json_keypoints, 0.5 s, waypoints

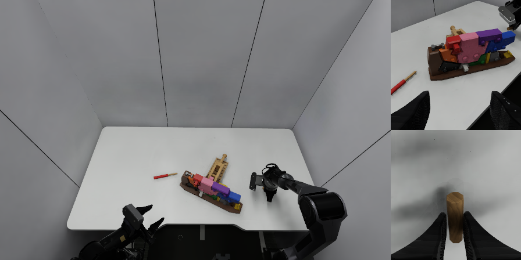R 297 -322 43, 15 -27 -95, 95 -24 22, 13. L 124 185 217, 65 -62 -44, -69 -73 0, 56. Camera -101 59 970, 63 -2 -77, 0 -100 2
{"right": {"points": [278.7, -289.5, 157.3, 281.6, -317.9, 39.6, 313.0, -325.7, 46.9]}, "left": {"points": [45.5, 259.4, 269.5, 97.6, 157.8, 216.5, 150.0, 213.0, 216.7]}}

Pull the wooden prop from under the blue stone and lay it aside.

{"right": {"points": [275.7, -272.8, 147.6, 260.5, -305.8, 32.8, 280.1, -309.9, 33.1]}, "left": {"points": [45.6, 259.5, 269.5, 97.5, 157.7, 216.5, 150.1, 213.1, 216.7]}}
